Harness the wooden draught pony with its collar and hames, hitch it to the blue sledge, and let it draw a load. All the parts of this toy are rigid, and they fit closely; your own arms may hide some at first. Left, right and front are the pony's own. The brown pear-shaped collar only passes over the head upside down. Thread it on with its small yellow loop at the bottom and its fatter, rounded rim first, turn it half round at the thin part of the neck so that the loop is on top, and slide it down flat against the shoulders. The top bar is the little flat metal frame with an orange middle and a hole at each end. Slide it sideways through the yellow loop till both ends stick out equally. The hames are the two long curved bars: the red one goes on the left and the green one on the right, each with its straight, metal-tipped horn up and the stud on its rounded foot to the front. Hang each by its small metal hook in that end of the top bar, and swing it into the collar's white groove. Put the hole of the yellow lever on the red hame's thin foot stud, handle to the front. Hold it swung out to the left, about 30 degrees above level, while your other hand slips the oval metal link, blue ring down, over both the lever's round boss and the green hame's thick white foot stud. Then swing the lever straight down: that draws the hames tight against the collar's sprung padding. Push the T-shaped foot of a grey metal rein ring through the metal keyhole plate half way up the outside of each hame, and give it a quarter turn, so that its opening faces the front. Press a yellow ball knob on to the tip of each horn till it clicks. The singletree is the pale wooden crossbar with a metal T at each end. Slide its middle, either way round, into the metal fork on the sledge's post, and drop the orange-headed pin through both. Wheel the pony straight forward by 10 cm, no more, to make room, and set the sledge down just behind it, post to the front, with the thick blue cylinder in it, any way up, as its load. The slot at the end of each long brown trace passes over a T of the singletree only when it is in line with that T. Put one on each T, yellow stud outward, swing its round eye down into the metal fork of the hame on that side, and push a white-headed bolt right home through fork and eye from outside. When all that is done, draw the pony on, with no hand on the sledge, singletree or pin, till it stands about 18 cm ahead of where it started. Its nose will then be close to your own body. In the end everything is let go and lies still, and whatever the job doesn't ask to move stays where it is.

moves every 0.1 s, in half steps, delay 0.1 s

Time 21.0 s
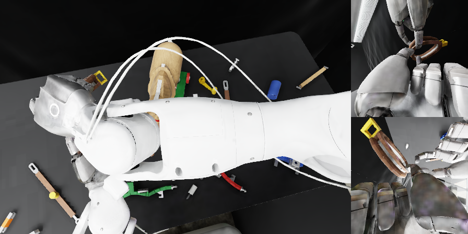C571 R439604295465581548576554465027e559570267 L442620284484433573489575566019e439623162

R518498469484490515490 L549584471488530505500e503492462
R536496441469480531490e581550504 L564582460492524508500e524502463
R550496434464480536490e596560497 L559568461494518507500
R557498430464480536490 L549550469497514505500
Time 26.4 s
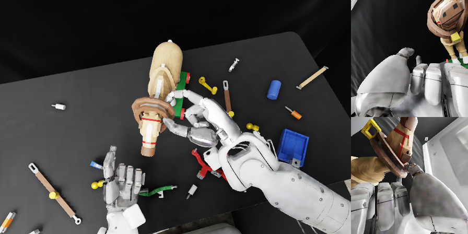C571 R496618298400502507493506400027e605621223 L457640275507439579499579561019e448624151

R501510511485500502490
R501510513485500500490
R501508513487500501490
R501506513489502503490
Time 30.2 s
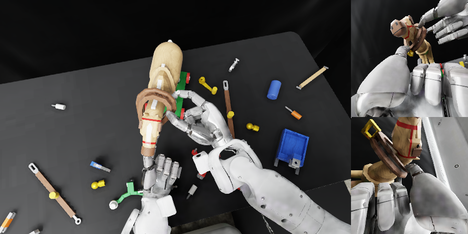C571 R498627302405478520485479403027e596627216 L483647283516431571519573566045e456629164

L493494511
L494496509
L494496507
L495498505
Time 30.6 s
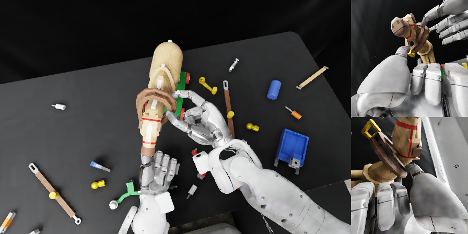C571 R498627302405478520485479403027e596627216 L481646285515431571520572566044e456630165

L495498505
L495498505
L495498505
L497498505
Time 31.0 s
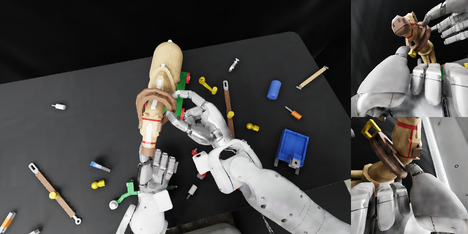C571 R498627302405478520485479403027e596627216 L480646286515431571520572566044e456630165

L496496507
L494496507
L495496505
hold
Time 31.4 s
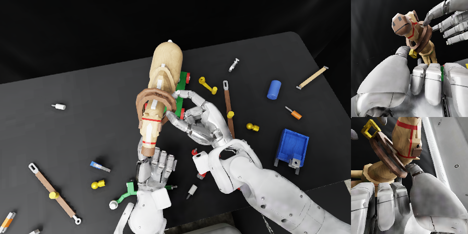C571 R498627302405478520485479403027e596627216 L479645287515431571519572566044e455630166

L497500503
L497498505
L497496505
L495498505
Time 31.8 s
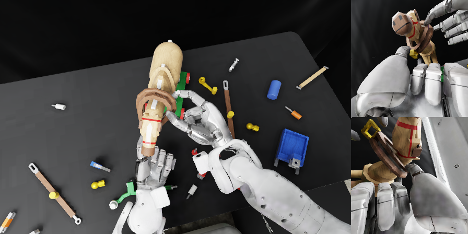C571 R498627302405478520485479403027e596627216 L479645288515431571519572566044e455630167

L495498505
L498498501500500500460
L500500500498500500460
L500500500500500500476
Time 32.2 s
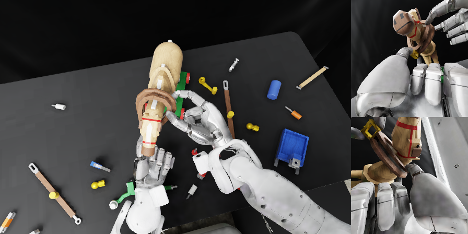C571 R498627302405478520485479403027e596627216 L478644289515431571519573566028e455630167

L500500500500500500476
L500500500500500500476
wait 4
R500500500500500500516
R500500500500500500516
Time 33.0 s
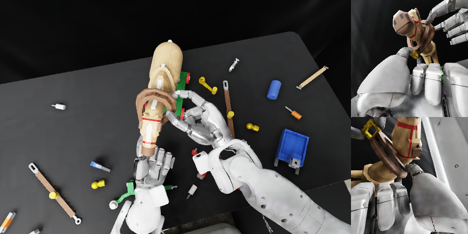C571 R498627302405478520485479403027e596627216 L478644289515431571519573566027e455630167

R500500500500500500514
hold
hold
hold
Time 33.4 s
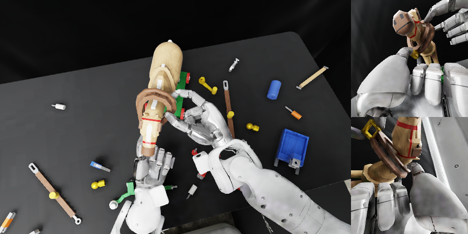C571 R498627302405478520485479403038e596627216 L478644289515431571519573566027e455630167

hold
R514504501
R528506503
R542512504
R552514505
R531510502
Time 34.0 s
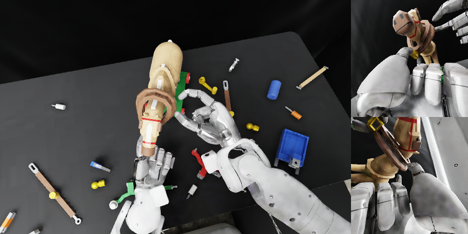C571 R505629303405478520485479403038e600626215 L478644289515431571519573566027e455630167

R506504500
hold
hold
L490498506501508513490
L481496512502518523490
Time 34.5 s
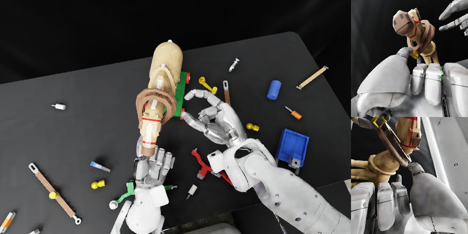C571 R507629303405478520485479403038e602625214 L478644289517432571519573566027e453629167

L474494512503520528490
L475492510504518532490
L477488511506518533490
L477486511504518532490
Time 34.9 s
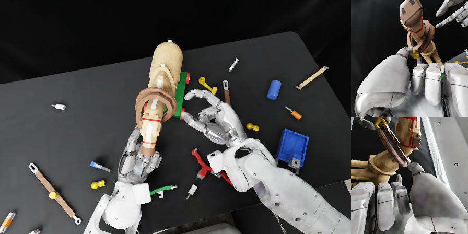C571 R507629303405478520485479403038e602625214 L473642292541436565512574566027e443626170

L479486511504518532490
L478484513506518533490
L480482514504518532490
L482482514504520532490
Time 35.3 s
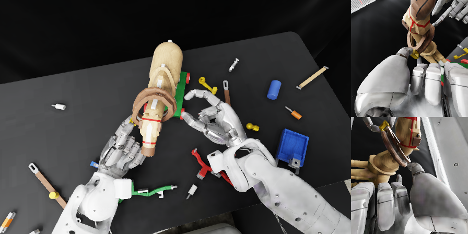C571 R507629303405478520485479403038e602625214 L468638295564446555504574567027e433621175

L484480513506520533490
L484480515504518532490
L488478515504518532490
L488476514506518533490
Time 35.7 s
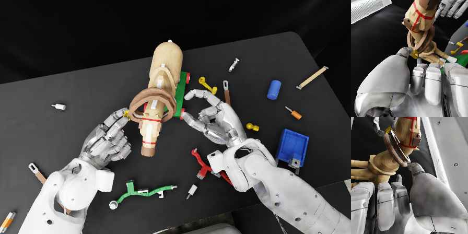C571 R507629303405478520485479403038e602625214 L465634298582463543496572570027e425615180

L490476514506518533490e465464530
L492476516504518532490e469464533
L492474516504518532490
L496474516506518533490
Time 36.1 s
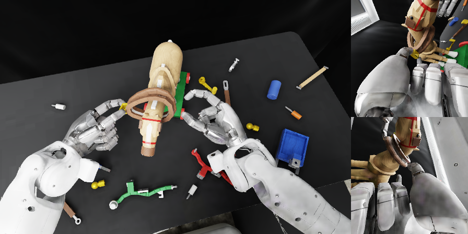C571 R507629303405478520485479403038e602625214 L463628301594483529489567573027e419608187

L498474516506518533490
L500474515504518532490
L502474515504518532490
L502476515506518533490
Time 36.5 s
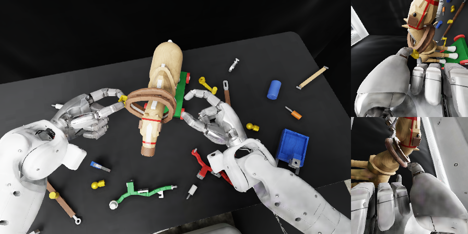C571 R507629303405478520485479403038e602625214 L464623304599506515484561578027e416602194

L507474514507518531490
L509474513505518530490e488458538
L511476513504518532490e488454540
L509474515506518533490
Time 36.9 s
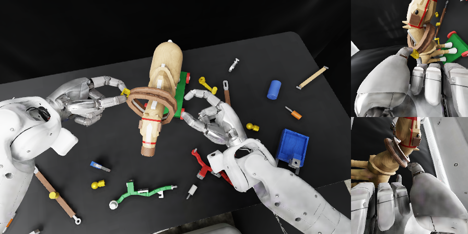C571 R507629303405478520485479403038e602625214 L466617307596529502482554582027e414596202

L514474512506520533490
L516478510504518532490
L518478511505518530490
L520478509507520531490e500448539
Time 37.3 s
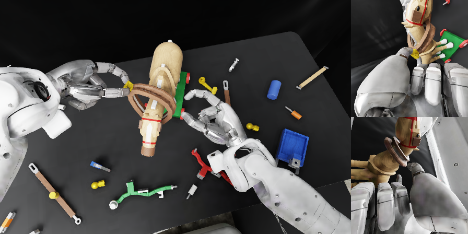C571 R507629303405478520485479403038e602625214 L470612310585552490481546587027e415589210

L520480509506518533490e501440537
L518478511506516533490
L523482506505518530490
L526484504505520530490
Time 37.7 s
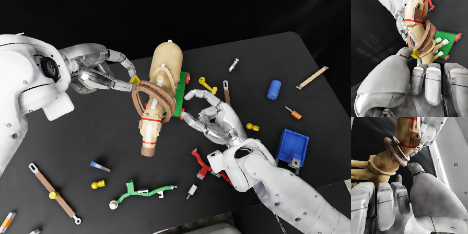C571 R507629303405478520485479403038e602625214 L475609311568571482484539591027e416579218

L526486504506520533490e514442534
L526486504506518533490e514432534
L525482506507518531490
L526490502505518530490
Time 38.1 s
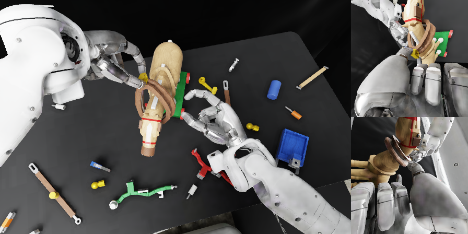C571 R507629303405478520485479403038e602625214 L481606312545586476489532594027e420569225

L516494500504510517490
L515496500502508515490e511452513
L516498500503512521490e518440519
L518490502505512520490
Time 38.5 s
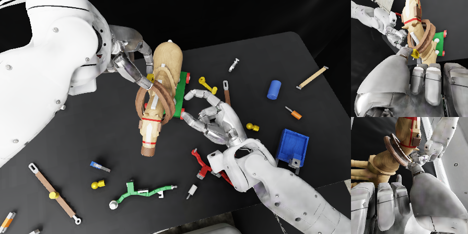C571 R507629303405478520485479403038e602625214 L485606311528592474493529595027e424562229

L513500505503508513490
L508506510502504507490
L506508510501502504490e515466508
L504508507e515458508
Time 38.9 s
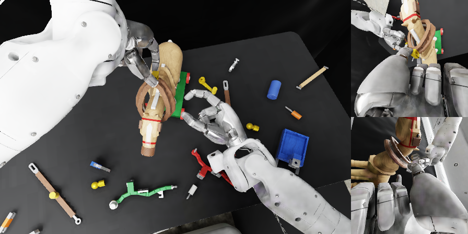C571 R507629303405478520485479403038e602625214 L488606312519595475495527596027e427558232

L504502509501502502490
L505502505
L503502505
L500504506e510476502
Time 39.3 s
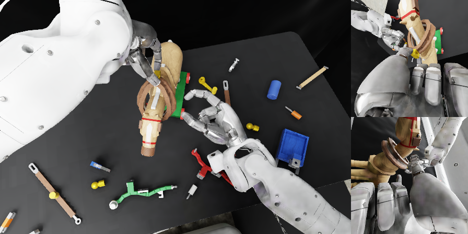C571 R507629303405478520485479403038e602625214 L489607314518595475496526596027e430553233

L500506506e512470503
L502500509
L502502507
L502502507
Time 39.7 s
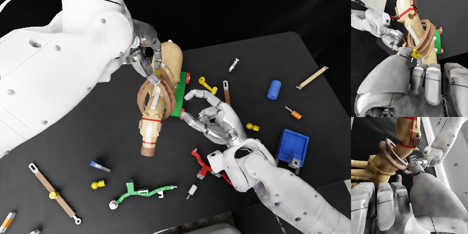C571 R507629303405478520485479403038e602625214 L489608315517595475496526596027e431550234

L503504505
L503506505e509484504
L500504506e511482505
L502500509
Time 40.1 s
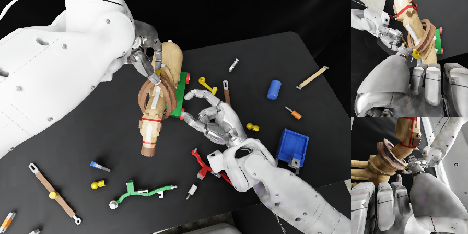C571 R507629303405478520485479403038e602625214 L489610316517595474496527596027e433549235

L502504507
L503504505
L501502504
hold
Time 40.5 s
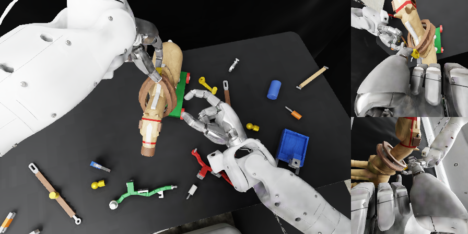C571 R507629303405478520485479403038e602625214 L489610317517595475496526596027e434548236

hold
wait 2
L501502502
L503504505
L504504507
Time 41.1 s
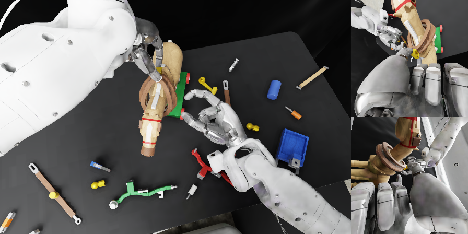C571 R507629303405478520485479403038e602625214 L489610318517595475496526596027e435548236

L503504505
L501504504
L500504506
L502504507
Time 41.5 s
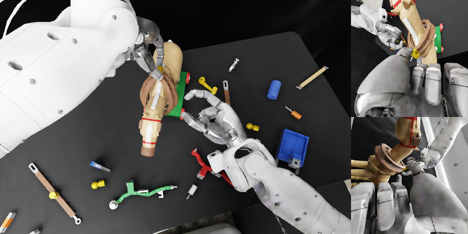C571 R507629303405478520485479403038e602625214 L490611319518595475496526596027e436549237

L503504505e510490502
L501504504e508490502
L500500506
L500502506
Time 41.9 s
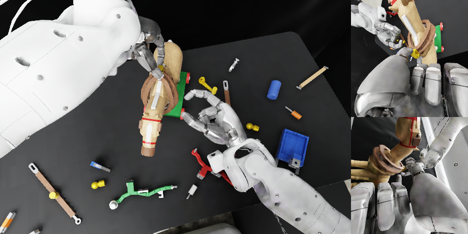C571 R507629303405478520485479403038e602625214 L490612320518595475496526596027e437548237

L500504506
L501502504
hold
hold
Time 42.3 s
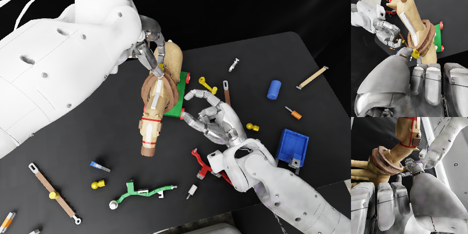C571 R507629303405478520485479403038e602625214 L490612321518595475496526596027e439549238

hold
L500502502
L500504506500502500490
L502504507
L500504506
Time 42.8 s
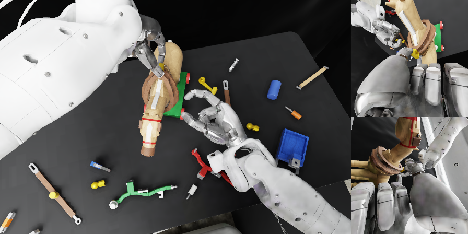C571 R507629303405478520485479403038e602625214 L490613322517595475497526596027e439549238

L500504506
L500504506
L500504506
L500504506
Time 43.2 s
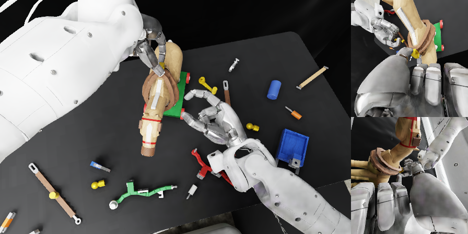C571 R507629303405478520485479403038e602625214 L490613323517595475497526596027e441550239

L501502504
L501502504
L500504506
L500504506
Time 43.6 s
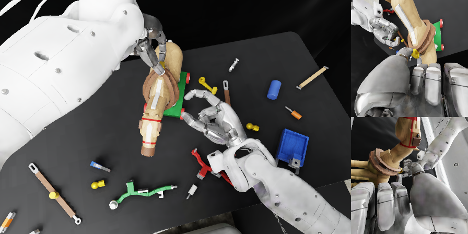C571 R507629303405478520485479403038e602625214 L491614324517595475497526596027e442550240

L501504504
L501502504
hold
hold
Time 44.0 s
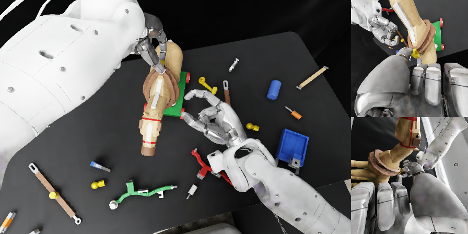C571 R507629303405478520485479403038e602625214 L491614325517595475497526596027e443551240

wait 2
L500500500500500500517
L500500500500500500517
L500500500500500500515
hold
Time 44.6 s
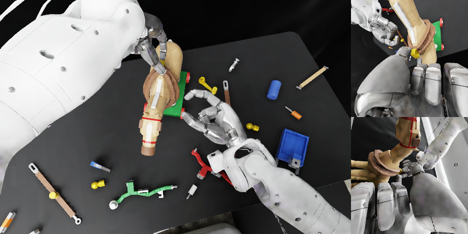C571 R507629303405478520485479403038e602625214 L491614325517595475497526596037e443551240

hold
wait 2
L497486503
L494472507
L493456513
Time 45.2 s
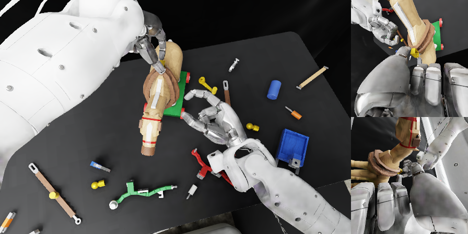C571 R507629303405478520485479403038e602625214 L490613325517595475496526596038e443550240

L492448515
L496468507
L500492502
hold
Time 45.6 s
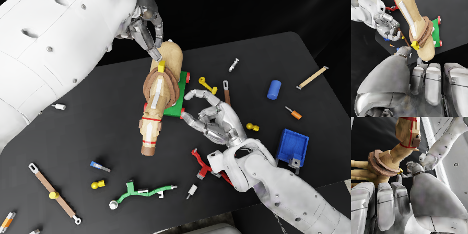C571 R507629303405478520485479403038e602625214 L489605328517595475496526596038e444547240

hold
L470520488497496505484
L440538477495494511484
L417550471494488515494
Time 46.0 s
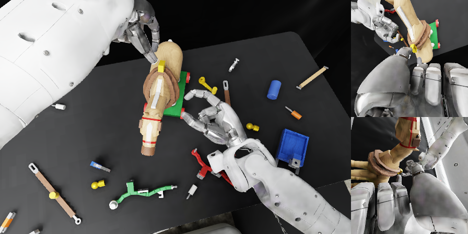C571 R507629303405478520485479403038e602625214 L485608326515595474495528596028e442548239

L406558464494486517500
L404562457492484516500
L404560455492484516500
L406558449494484515500e460494471
